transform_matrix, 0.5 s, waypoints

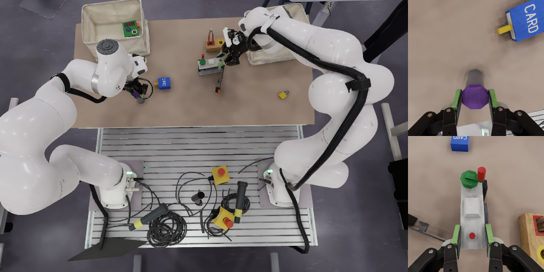R 517 -102 78, -13 69 -71, 98 19 0, 39. L 350 281 74, 0 0 -100, -24 -97 0, 40. Camera -141 -26 1069, 28 0 -96, -1 -100 -1
right matrix: -0.131 0.983 -0.131 0.517 0.695 0.185 0.694 -0.102 0.707 0.000 -0.707 0.078; gripper: 0.039
left matrix: 0.970 -0.242 0.000 0.350 -0.242 -0.970 -0.001 0.281 0.000 0.001 -1.000 0.074; gripper: 0.040

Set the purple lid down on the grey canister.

right matrix: -0.132 0.983 -0.131 0.517 0.695 0.186 0.694 -0.102 0.707 0.000 -0.708 0.078; gripper: 0.000
left matrix: 0.970 -0.241 0.001 0.350 -0.241 -0.970 -0.001 0.281 0.001 0.000 -1.000 0.070; gripper: 0.006
